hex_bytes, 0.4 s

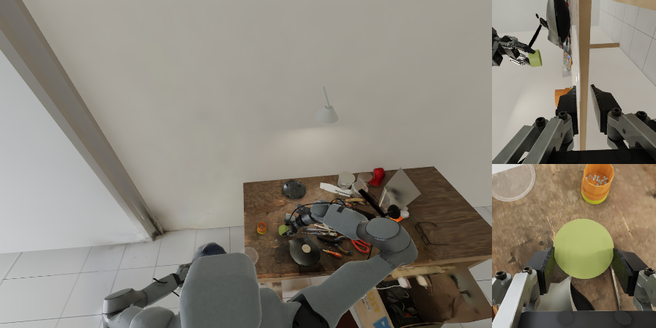R 175 1127 574, -45 88 14, 29 0 96, 56. L -95 1250 470, 93 5 36, -4 100 -3, 15. Camera 1250, -2 72 70, 100 3 0

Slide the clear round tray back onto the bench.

8008008008008008009927BF79D7B748A58D501D65
